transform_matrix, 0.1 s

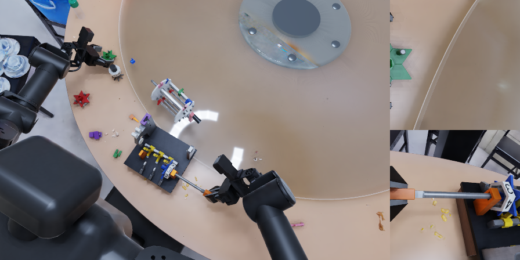R 224 -251 113, -45 47 -76, 86 1 -51, 14. L 531 493 26, 67 -22 -71, -32 -95 0, 93. Camera 162 -221 1010, 26 16 -95, 52 -85 0
right matrix: 0.232 0.863 -0.450 0.224 0.882 0.008 0.471 -0.251 0.409 -0.506 -0.759 0.113; gripper: 0.014
left matrix: 0.669 -0.318 0.672 0.531 -0.227 -0.948 -0.223 0.493 0.708 -0.004 -0.706 0.026; gripper: 0.093

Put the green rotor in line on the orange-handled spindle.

right matrix: 0.232 0.862 -0.451 0.224 0.883 0.008 0.470 -0.251 0.409 -0.507 -0.759 0.113; gripper: 0.000
left matrix: 0.668 -0.319 0.672 0.535 -0.227 -0.948 -0.224 0.490 0.708 -0.003 -0.706 0.021; gripper: 0.092
